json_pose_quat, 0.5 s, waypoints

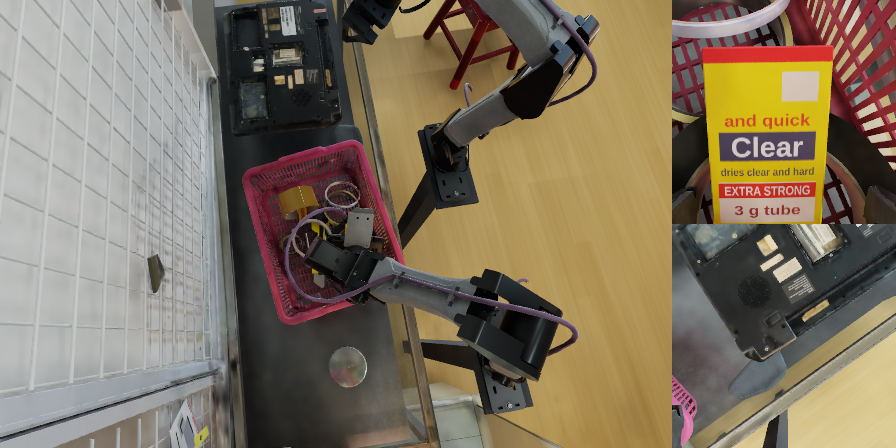R 193 -426 310, 39 -28 -88, -59 -81 -1, 90. L 249 -69 47, -14 -57 -81, -97 23 0, 65. Camera 324 130 928, -4 -27 -96, -99 16 0
{"right": {"position": [0.193, -0.426, 0.310], "rotation": [0.073, 0.921, -0.301, 0.236], "gripper": 0.090}, "left": {"position": [0.249, -0.069, 0.047], "rotation": [0.244, 0.592, -0.744, 0.192], "gripper": 0.065}}

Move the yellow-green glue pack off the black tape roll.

{"left": {"position": [0.254, -0.074, 0.069], "rotation": [0.243, 0.586, -0.742, 0.217], "gripper": 0.066}}
